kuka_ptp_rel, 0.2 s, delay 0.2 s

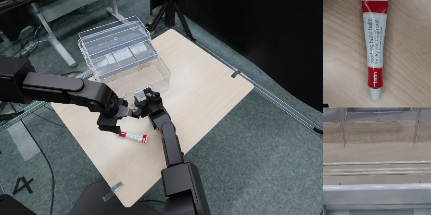R joints -37 0 46 -57 -24 18 9, 555 140 64, 56 79 -23, 82 -58 0, 66. L joints 72 -44 -89 110 73 -7 -72, 375 121 133, 5 -20 -98, -96 -27 0, 68. Camera 182 -137 744, 45 22 -86, 45 -89 0

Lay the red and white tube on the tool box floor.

R: PTP_REL {A1 -0.09, A2 -0.06, A3 0.00, A4 0.17, A5 0.00, A6 0.03, A7 -0.06}
R: GRIP(55.6)
L: PTP_REL {A1 -2.58, A2 0.03, A3 -1.52, A4 -2.39, A5 -3.38, A6 -1.38, A7 3.27}
L: GRIP(67.9)
